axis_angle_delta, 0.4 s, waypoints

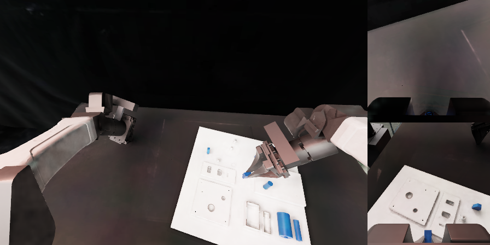R 368 -144 108, -13 76 -64, 99 17 0, 9. L 526 272 12, 54 -23 -81, -39 -92 0, 11. Camera 192 55 550, 63 0 -78, 4 -100 2

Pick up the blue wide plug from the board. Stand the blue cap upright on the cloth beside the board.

right position: 0.0 0.0 0.0; rotation: -0.50 0.33 -0.80 0.2; gripper: 0.0
left position: 0.3 0.0 2.2; rotation: 0.88 0.26 0.41 0.2; gripper: 5.2
